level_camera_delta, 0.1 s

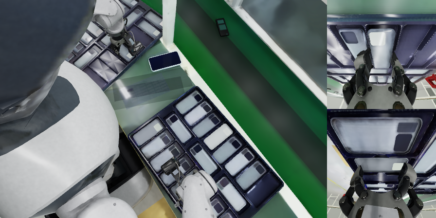R 99 848 -59, 1 100 0, 79 0 61, 105. L -210 860 579, 0 100 0, -65 0 -76, 52. Camera 889, 0 96 30, 100 0 0

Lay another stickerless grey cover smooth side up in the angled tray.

R499503502501501500509 L500502497500500500515
